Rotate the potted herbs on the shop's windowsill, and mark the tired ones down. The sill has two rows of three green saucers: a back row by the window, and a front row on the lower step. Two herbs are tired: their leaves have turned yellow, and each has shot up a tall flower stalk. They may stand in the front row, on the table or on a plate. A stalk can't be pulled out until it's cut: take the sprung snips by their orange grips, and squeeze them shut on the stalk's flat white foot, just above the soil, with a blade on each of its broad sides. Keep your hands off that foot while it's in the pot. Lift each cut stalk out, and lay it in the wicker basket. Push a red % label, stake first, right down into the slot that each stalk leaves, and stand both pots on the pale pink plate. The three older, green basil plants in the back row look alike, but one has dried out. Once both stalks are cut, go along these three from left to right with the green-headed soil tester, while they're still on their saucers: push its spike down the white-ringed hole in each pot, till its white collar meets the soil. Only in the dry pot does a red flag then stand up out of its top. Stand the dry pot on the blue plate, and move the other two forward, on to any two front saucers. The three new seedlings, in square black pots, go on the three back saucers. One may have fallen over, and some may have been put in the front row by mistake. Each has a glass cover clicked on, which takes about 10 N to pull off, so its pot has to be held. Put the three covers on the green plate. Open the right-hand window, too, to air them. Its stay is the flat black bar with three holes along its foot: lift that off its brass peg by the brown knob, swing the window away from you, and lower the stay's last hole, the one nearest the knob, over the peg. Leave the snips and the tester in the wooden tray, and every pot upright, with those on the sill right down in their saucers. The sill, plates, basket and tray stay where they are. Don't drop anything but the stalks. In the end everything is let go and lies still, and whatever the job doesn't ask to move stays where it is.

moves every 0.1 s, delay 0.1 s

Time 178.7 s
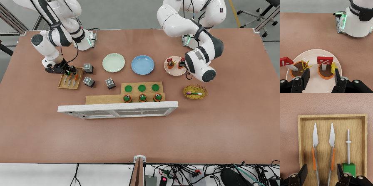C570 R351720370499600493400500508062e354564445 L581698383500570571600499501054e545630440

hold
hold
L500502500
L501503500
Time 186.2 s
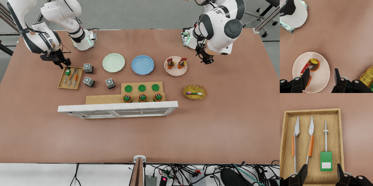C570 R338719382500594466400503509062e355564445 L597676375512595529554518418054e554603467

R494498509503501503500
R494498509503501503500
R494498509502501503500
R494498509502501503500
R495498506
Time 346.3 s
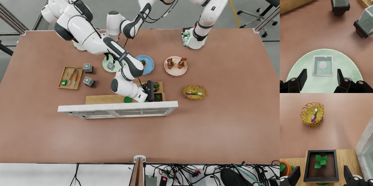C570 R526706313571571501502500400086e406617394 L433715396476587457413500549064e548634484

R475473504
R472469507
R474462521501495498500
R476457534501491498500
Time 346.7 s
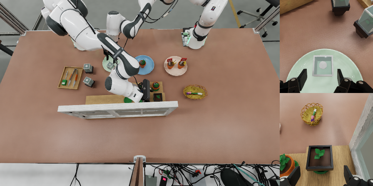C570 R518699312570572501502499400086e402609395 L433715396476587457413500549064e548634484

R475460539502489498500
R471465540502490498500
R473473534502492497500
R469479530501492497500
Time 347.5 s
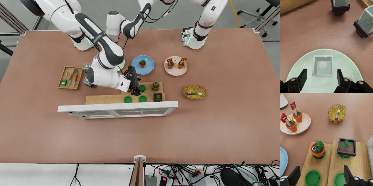C570 R499685328566573516523500403086e387588403 L433715396476587457413500549064e548634484

R470484517501493495500
R467484518501492495500
R474484514501495495500
R473484513501495495500
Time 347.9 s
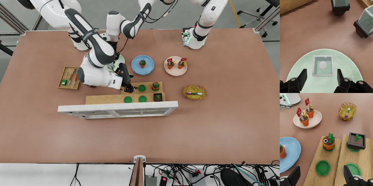C570 R487683334564573522532501405086e382583407 L433715396476587457413500549064e548634484

R471485514501494495500
R467486514501492495500
R474487510500494495500
R472488508500494495500
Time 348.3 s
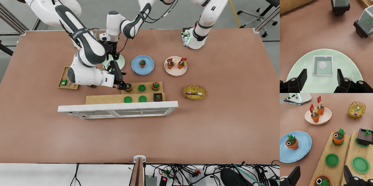C570 R475682338563573529539502408086e377579410 L433715396476587457413500549064e548634484

R469489508499493496500
R464490509499492496500
R470490505499494497500
R468492504499493497500
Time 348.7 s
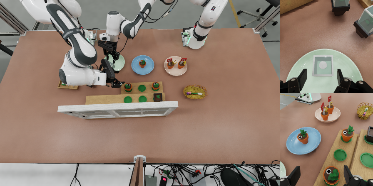C570 R464681342562571534546502411086e373577413 L433715396476587457413500549064e548634484

R465494504499492498500
R460496505498491498500
R467496502498493498500
R466496502498492498500
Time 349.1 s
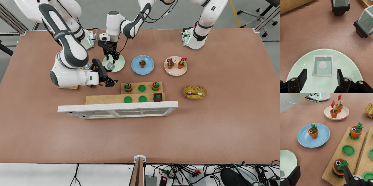C570 R453681345559570539553502415086e370575414 L433715396476587457413500549064e548634484

R464497502498491499500
R460498502498490499500
R469498499498492498500
R468499498498492498500
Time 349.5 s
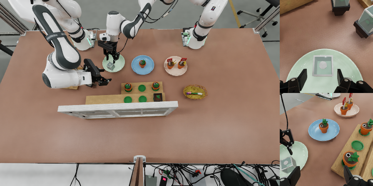C570 R440683348556570545561503421086e368574415 L433715396476587457413500549064e548634484

R465501498498492498500
R461503499498491498500
R468502497498492498500
R468504495498492498500
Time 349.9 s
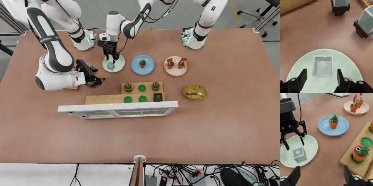C570 R428684349552570549567503426086e365574414 L433715396476587457413500549064e548634484

R466507494498491498500
R463510494498490498500
R471509492498492498500
R471514489499492498500
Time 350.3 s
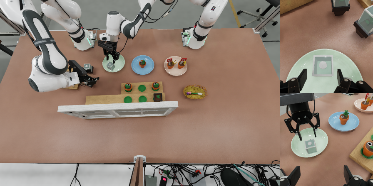C570 R416687351547570553573502432086e363575414 L433715396476587457413500549064e548634484

R469518488499491498500
R465521486499490497500
R473517484499492497500
R474520480499491497500
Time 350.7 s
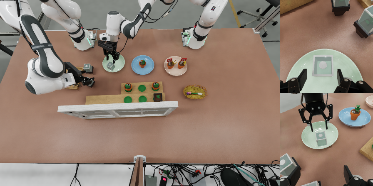C570 R405692352542571557578502438086e361576412 L433715396476587457413500549064e548634484

R474524476499490497500
R472528474500489498500
R479524474500491497500
R484527472500492497500
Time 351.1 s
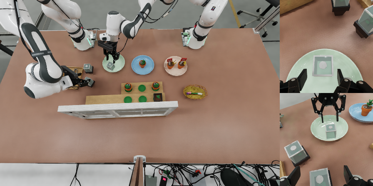C570 R395698352537571560584502445086e359579407 L433715396476587457413500549064e548634484

R488526471500493497500e487530466
R490525471499493498500e486530468
R493523472499494497500
R496519473499495497500
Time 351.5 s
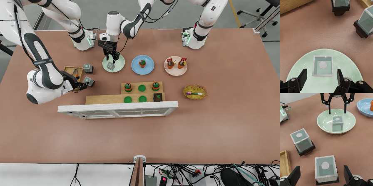C570 R389705349533570563587503451086e357585400 L433715396476587457413500549064e548634484

R499516475499496497500
R502514476499496497500
R504512478499496497500e488522481
R504511478499496497500e486521482
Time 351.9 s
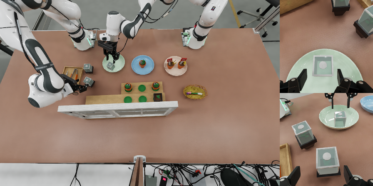C570 R387710346531570564589503454086e355588396 L433715396476587457413500549064e548634484

R504511479499497497500
R503512478
R503510479
R505508480
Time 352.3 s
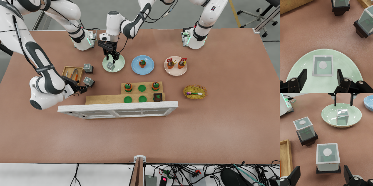C570 R386712345529570565590502457086e353591394 L433715396476587457413500549064e548634484

R506505482e491515488
R506504483e491514490
R506503483
R506504483
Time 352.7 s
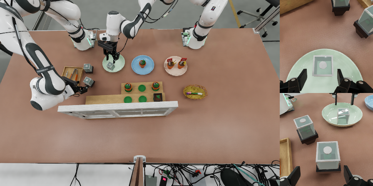C570 R386713345529570565591501459086e352592393 L433715396476587457413500549064e548634484

R505504484
R504503487
R503501491
R501498496
